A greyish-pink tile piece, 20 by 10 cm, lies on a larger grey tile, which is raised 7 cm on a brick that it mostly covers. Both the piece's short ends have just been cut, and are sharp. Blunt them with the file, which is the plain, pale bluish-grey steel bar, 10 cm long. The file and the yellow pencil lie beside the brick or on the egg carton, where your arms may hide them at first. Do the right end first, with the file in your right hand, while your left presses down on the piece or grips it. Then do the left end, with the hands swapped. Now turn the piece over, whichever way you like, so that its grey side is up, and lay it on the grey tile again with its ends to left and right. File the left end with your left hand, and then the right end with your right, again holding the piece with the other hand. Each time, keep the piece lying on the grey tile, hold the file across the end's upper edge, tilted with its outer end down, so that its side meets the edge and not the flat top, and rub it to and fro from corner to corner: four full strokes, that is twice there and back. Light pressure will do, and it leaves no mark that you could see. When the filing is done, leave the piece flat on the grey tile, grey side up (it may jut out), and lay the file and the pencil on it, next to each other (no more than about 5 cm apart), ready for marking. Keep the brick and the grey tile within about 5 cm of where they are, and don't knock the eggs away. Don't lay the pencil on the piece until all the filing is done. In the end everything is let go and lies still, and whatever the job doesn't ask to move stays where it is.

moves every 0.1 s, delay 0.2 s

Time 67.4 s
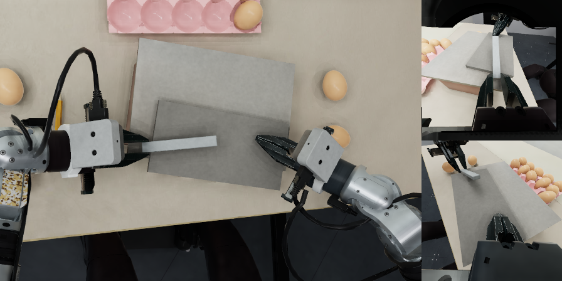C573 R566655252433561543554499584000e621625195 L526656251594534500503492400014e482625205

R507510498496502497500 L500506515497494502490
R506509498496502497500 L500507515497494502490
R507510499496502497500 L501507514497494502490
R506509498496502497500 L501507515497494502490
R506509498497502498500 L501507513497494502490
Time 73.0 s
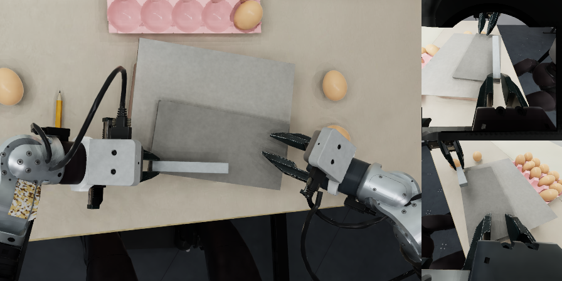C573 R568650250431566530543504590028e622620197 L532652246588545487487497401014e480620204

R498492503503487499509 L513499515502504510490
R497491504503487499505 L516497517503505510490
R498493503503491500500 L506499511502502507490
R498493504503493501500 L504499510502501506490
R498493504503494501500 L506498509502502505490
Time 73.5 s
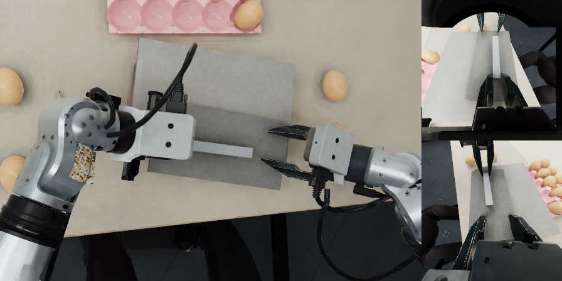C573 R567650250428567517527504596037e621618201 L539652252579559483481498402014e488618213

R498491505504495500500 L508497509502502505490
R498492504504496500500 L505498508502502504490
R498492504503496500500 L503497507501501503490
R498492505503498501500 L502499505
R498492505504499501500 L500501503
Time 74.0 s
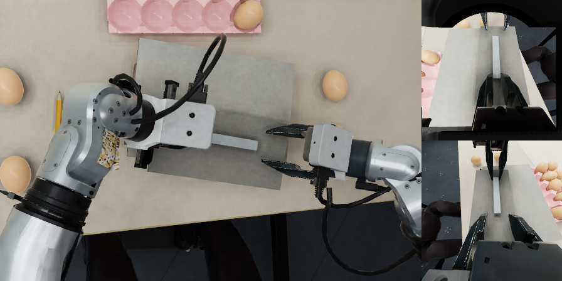C573 R567650249427568512520504598037e620618202 L542653255574565482479498402014e492618216

R499493504504499501500 L500501502
R499493504504499501500 L499501502
R499494504 L500500502
R500495503 L499500501
R500497502
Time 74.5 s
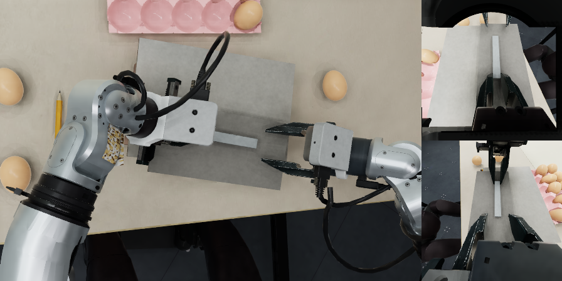C573 R567649250427567512519502598037e620618202 L542655255574565482478498402014e494618217

L499499501501500499514
L499499501501500500513
L499499501501500500510
hold
hold
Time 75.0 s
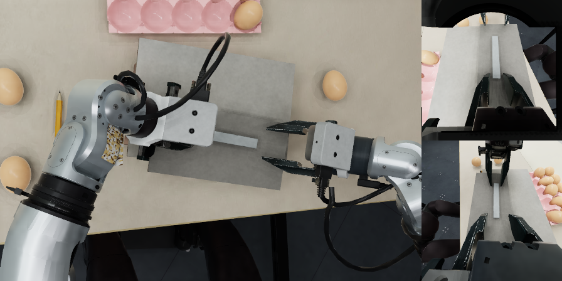C573 R566648250427567513519501598037e620618203 L542655255574565482477499403025e494618217

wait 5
R498507500500499500490 L498499500
R496514500499499500490 L497498500
R495519500499499500495 L494496500
R496522498 L493494500
R498517498 L494494501
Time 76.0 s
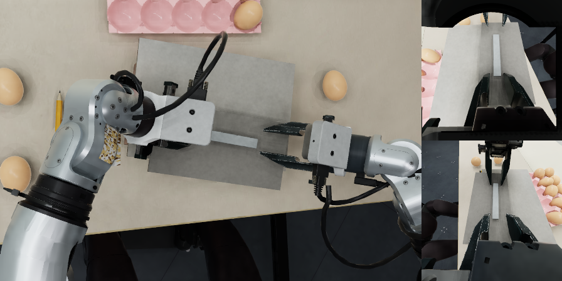C573 R565650251426566512518501598028e619619203 L541655256574566483479499402025e493618217

R499513498 L497494501
R499508498 L499494501500498498494
R499506498 L501494500501495498494
R499505498 L502495500500490497490
R499504498 L503496500500487497493
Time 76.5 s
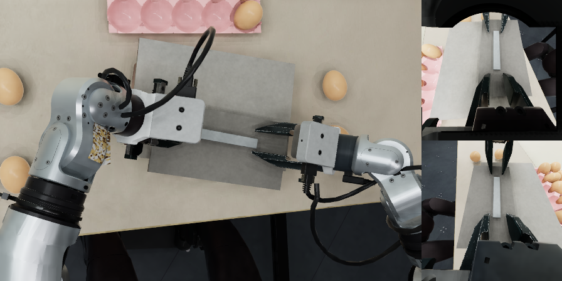C573 R565654251426567513518501598028e618621203 L538654257574566486482499402020e491617215

R499504497499499500472 L504496500500485497491
R499504497499499500472 L505495500500484497494
R502499497499499500486 L505495500500484496489
R504495497498500500486 L504495500500484496492
R510493489499501505486 L504497500500487496500
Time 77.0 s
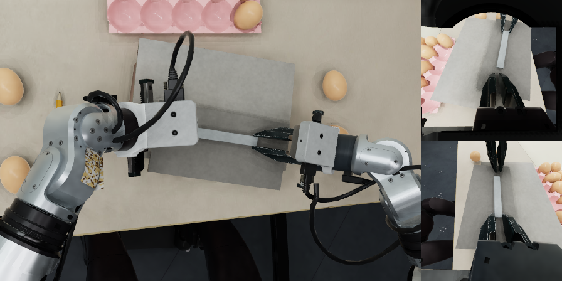C573 R565654251426566513517500599014e619621201 L536654257576565505507500400000e485617211

R515492482500503510490 L505499500500490497500
R516493476502503515490 L505503500500494497500
R513493476503503516490 L504505500500498498500
R511493479503502515490 L503506500
R506494487502501510490 L502507499
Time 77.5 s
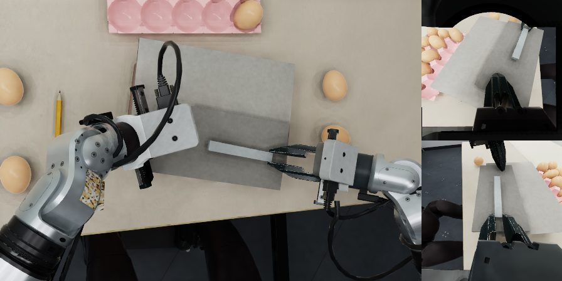C573 R572654243419557516522504597013e624622193 L537655257576563517522500402000e482618208

R505494490502501508490 L502508498
R505495490502501508490 L501508497
R506495489502501508490 L501509497
R504495491502501507490 L501510497
R504496493502501506490 L501510497
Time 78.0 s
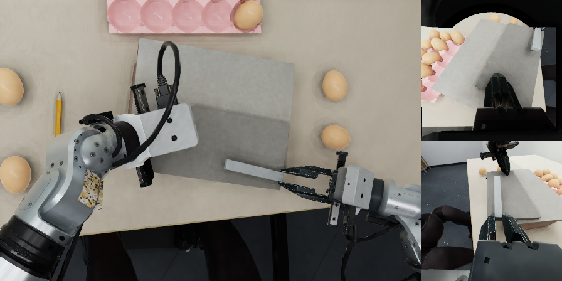C573 R575654237413546519524505597013e627623184 L537655258577561517521501402000e482618208

R503495493502501506490 L501511496
R504496494501501505490 L501511496
R503498495501501505490 L500511496
R503499496501500504490 L500511496497500501500
R502499498 L500511495497500501500
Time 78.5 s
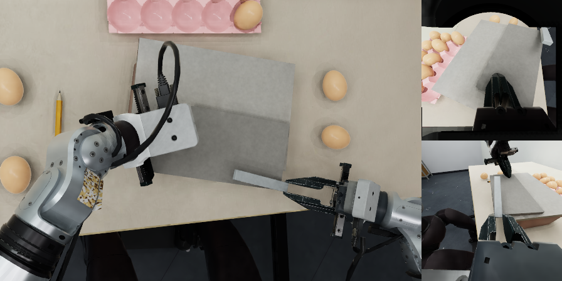C573 R577654234411540521525505597013e627623180 L538655258577561518521502402000e482618208

R501498498 L500511495497500502500
R500498499 L500510496497500502500
R500498499 L500511496497500502500
R500498499 L500511496497500502500
R500498499 L500511496497500502500
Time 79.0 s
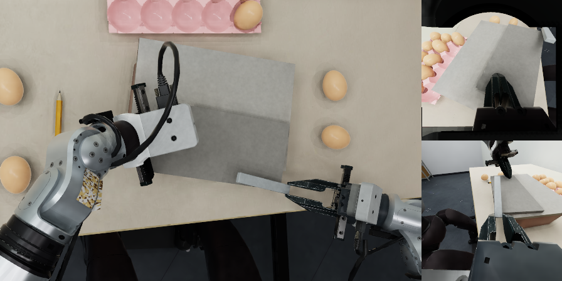C573 R577654234410538522525505597013e627624179 L538655258578560518521502402000e482619208

L500511496497499502500
L500511496497499502500
L500511496496500502500
L499511495496500502500
L500511495496500502500
L500510495496500502500
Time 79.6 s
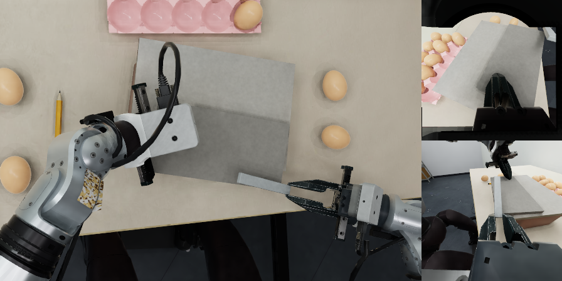C573 R577654233410537522525505597013e627624178 L538655258578560518521503402000e482619208

L499511495496500502500
R500503499500501500490 L499511495496500502500
R500507498500502500490 L499511495496500501500
R500508499 L499510495496500501500
R500508501 L500510495496500501500
R501507505 L500510495496500502500
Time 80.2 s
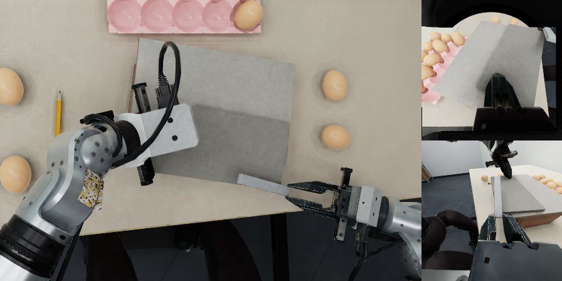C573 R577655233410537523527506596013e627624178 L538655258578560518521502402000e483619208

R502506507 L500510495496500502500
R503506511 L500511495496500502500
R503506513 L499511495497500502500
R504506514 L499511495497500501500
R504506514 L499511495497500502500
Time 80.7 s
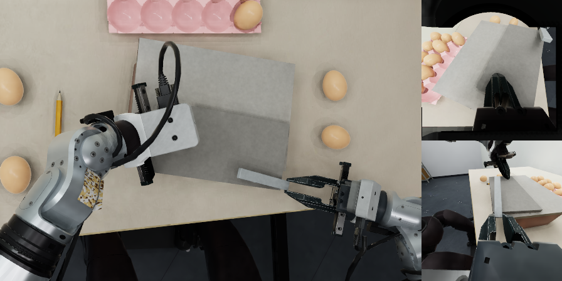C573 R578655236409535523526504596013e626626180 L538655258578560518521502402000e483619208

R504506514 L499511495496500502500
R504506515 L499511495496500502500
R504506514 L499511495496500502500
R503506515 L499511495496500502500
R503506515 L499511495496500502500
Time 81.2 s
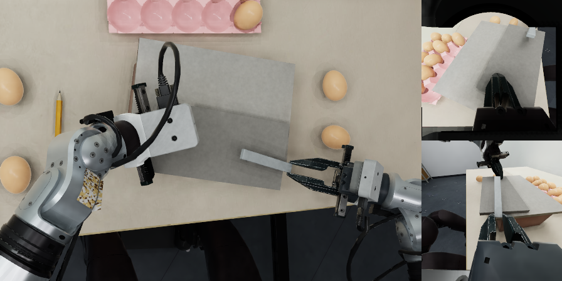C573 R579655243409535523526504596013e624628186 L538655258578560518521503402000e482619208

R503506515 L499511495496500502500
R504506514 L499510495496500502500
R504506514 L500510495496500502500
R503506515 L500510495496500502500
R503506515 L499511495496500502500
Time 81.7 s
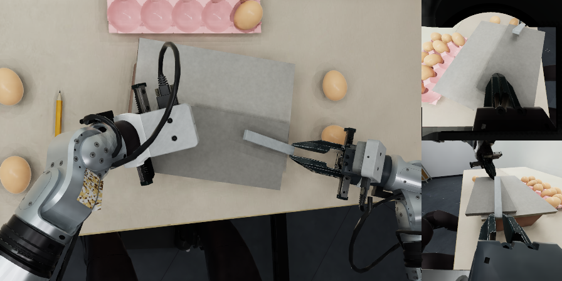C573 R580655249409535523526505596013e621629192 L538655258578560518521503402000e482619208

R503506515 L499511495496500502500
R503506514 L499511495496500502500
R503506512 L499510495496500502500
R502506510 L500511495496500502500
R499509499 L499511495496500502500
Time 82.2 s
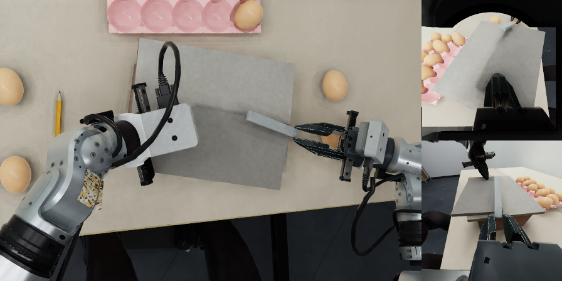C573 R581655255409535523526505596013e618629197 L538655258578560518521503402000e483619208

R495511488 L499510495496500502500
R494510482 L499511495496500502500
R493510478496498498490 L499511495496500502500
R492509478496497499490 L499511495496500502500
R491509477496497499490 L499511495496500502500
